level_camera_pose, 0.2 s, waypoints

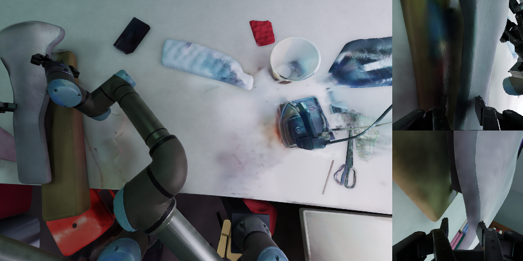R -599 569 362, -63 43 65, -55 -84 2, 43. L -740 567 161, 77 63 5, 63 -77 6, 41. Camera 692, -2 99 12, 100 2 0
R350642341437543565445416502043 L315642290577563505563423506041

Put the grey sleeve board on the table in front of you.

R350638340437542565445416501003 L315639290577563505563423506000
